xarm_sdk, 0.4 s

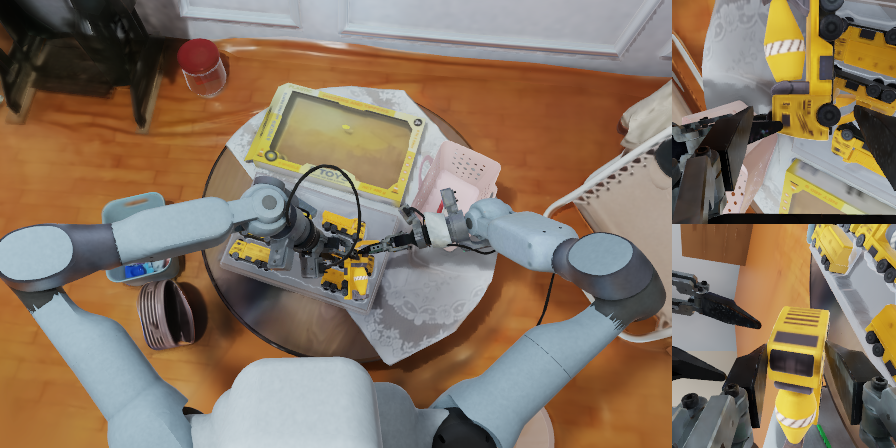R 396 -105 196, -14 93 -33, 27 -28 -92, 38. L 371 -58 226, -6 -51 -86, 15 84 -51, 66. Camera 65 -37 1254, 36 0 -93, -2 -100 0
right.set_servo_cartesian([395.8, -105.2, 196.2, -109.7, -12.3, 12.9])
right.set_gripper_position(321)
left.set_servo_cartesian([371.5, -58.2, 226.3, -149.0, 1.8, 170.8])
left.set_gripper_position(549)

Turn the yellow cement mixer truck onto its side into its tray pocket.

right.set_servo_cartesian([395.8, -105.1, 196.2, -109.8, -12.2, 13.0])
right.set_gripper_position(205)
left.set_servo_cartesian([365.8, -77.7, 194.3, -148.9, 0.7, 170.0])
left.set_gripper_position(287)
